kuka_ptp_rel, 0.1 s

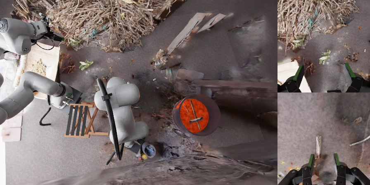R joints 41 22 0 -162 -5 185 67, 248 -131 109, 0 2 -100, -31 -95 -1, 49. L joints 4 -63 6 -161 2 127 10, 353 412 561, 50 0 -87, -1 -100 -1, 91. Camera 91 -384 1424, 19 10 -98, 47 -88 0

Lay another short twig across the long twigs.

R: PTP_REL {A1 0.64, A2 1.82, A3 0.06, A4 0.98, A5 0.43, A6 0.84, A7 0.27}
